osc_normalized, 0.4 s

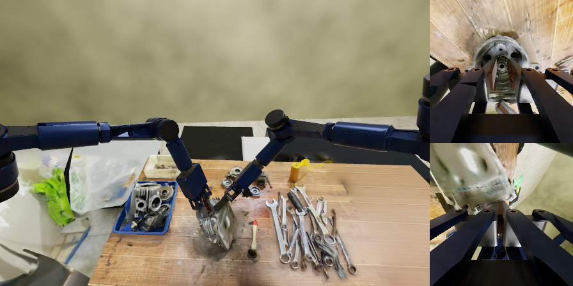R 420 -8 150, -45 69 -56, -75 4 66, 0. L 435 34 103, -16 -31 -94, 89 -46 0, 18. Base. Camera 16 -4 734, 79 1 -62, 0 -100 -1

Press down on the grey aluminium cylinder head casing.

[0.000, 0.000, 0.000, 0.000, 0.000, 0.000, 1.00, 0.000, 0.000, 0.000, 0.000, 0.000, 0.000, 0.23, 0.000, 0.000, 0.000]
